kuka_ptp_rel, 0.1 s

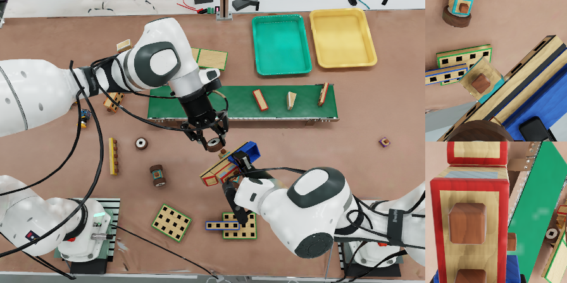R joints 57 -18 24 -150 -60 147 11, 157 -42 278, 61 35 -71, 62 35 70, 53. L joints -35 2 -13 -119 -46 103 -29, 201 29 319, -62 -35 -70, 12 -93 36, 52. Camera -22 4 1024, 31 4 -95, 1 -100 -4

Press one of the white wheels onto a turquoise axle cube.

R: PTP_REL {A1 0.05, A2 0.01, A3 -0.01, A4 0.01, A5 0.04, A6 -0.04, A7 0.00}
R: GRIP(12.2)
L: PTP_REL {A1 -0.02, A2 0.07, A3 0.01, A4 0.04, A5 0.01, A6 0.02, A7 0.01}
L: GRIP(12.0)
